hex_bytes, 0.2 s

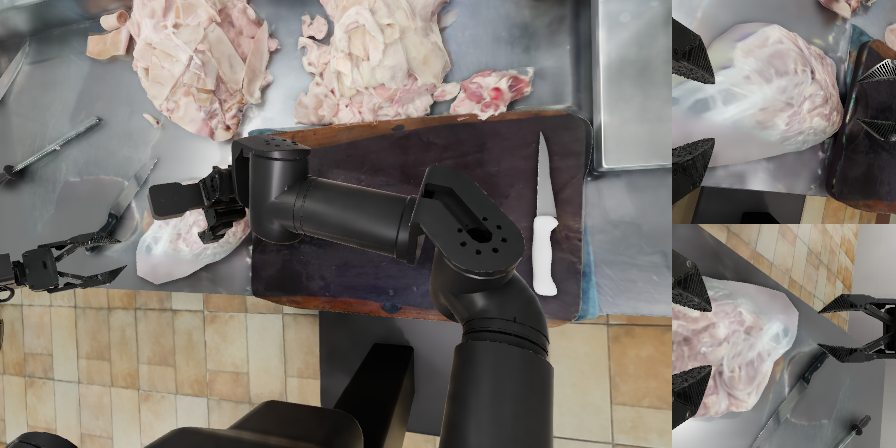R -493 642 -3, -79 57 -24, -29 0 96, 51. L -691 642 -79, 57 81 16, 28 0 -96, 52. Camera 750, -30 95 -2, 95 30 0

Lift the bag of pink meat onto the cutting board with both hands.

7F77FB80780080080075C800800800800800800755
